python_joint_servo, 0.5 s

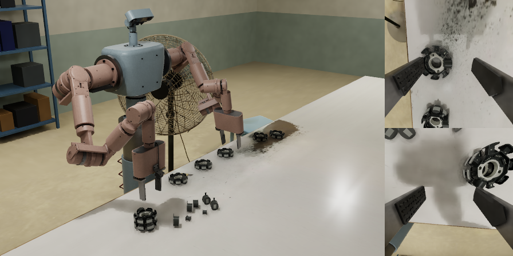R joints -53 65 89 -103 30 138 9, 428 -420 91, 1 -2 -100, 0 -100 2, 82. L joints -129 -104 145 -89 -20 133 -149, 422 210 72, 0 25 -97, 100 -6 -1, 82. Camera 1332 -1479 851, -53 78 -34, 83 56 0
right.servo_j([-0.918, 1.129, 1.547, -1.800, 0.530, 2.401, 0.157])
right.gripper.move(0.082)
left.servo_j([-2.256, -1.816, 2.526, -1.551, -0.353, 2.325, -2.604])
left.gripper.move(0.082)

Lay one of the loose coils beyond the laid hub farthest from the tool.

right.servo_j([-0.926, 1.130, 1.548, -1.808, 0.531, 2.401, 0.161])
left.servo_j([-2.236, -1.532, 2.258, -1.715, -0.507, 2.270, -2.382])
